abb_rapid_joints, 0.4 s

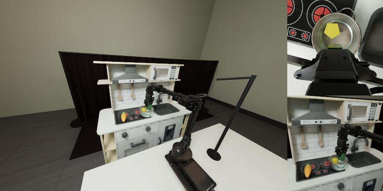R joints 10 -1 0 0 84 -2, 308 53 100, 14 3 -99, 22 -97 1, 26. Camera -194 343 405, 84 -41 -37, -42 -91 4
MoveAbsJ [10.4,-0.9,-0.4,-0.3,83.8,-2.4], vmax, fine, tool0;
g_MoveTo 25.8;

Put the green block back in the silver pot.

MoveAbsJ [11.0,-0.8,6.5,-1.2,76.5,-1.1], vmax, fine, tool0;
g_MoveTo 0.0;
